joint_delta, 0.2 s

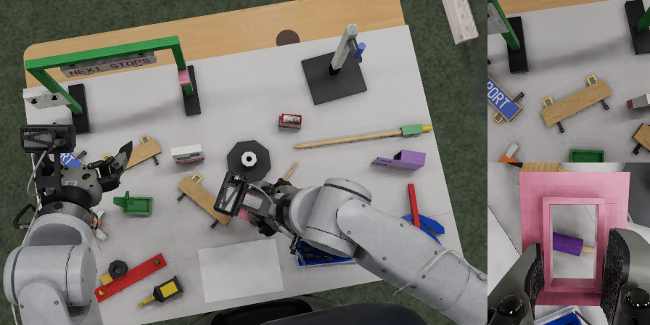R joints -69 -63 44 -111 -61 -9 70, 330 -16 97, 24 43 -87, 86 -51 -1, 35. L joints 90 -85 -93 -128 77 -6 -64, 453 233 259, 80 -14 -58, -15 -99 3, 121. Camera 225 27 1186, 17 -3 -99, -17 -98 0

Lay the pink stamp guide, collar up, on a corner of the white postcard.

R494520479492508459491479
